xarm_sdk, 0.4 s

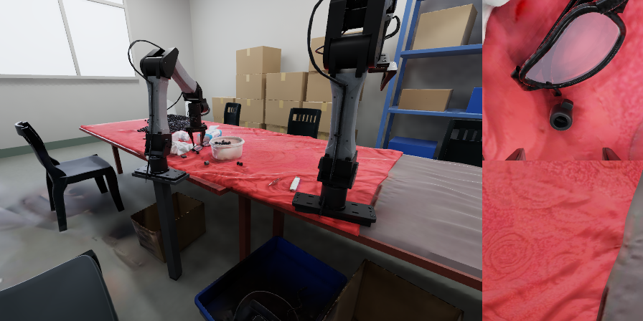R 283 -349 322, 48 -2 -88, 0 -100 3, 98. L 298 337 58, 0 0 -100, 67 -74 0, 37. Camera -543 -280 331, 86 38 -34, 41 -91 -1
right.set_servo_cartesian([282.9, -349.3, 321.7, 178.2, -28.9, 0.9])
right.set_gripper_position(848)
left.set_servo_cartesian([298.3, 337.0, 58.0, 180.0, 0.2, 41.9])
left.set_gripper_position(317)

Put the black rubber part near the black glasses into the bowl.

right.set_servo_cartesian([282.8, -349.2, 321.8, 178.2, -28.9, 0.9])
right.set_gripper_position(850)
left.set_servo_cartesian([297.7, 337.6, 34.8, 180.0, 0.2, 41.7])
left.set_gripper_position(322)
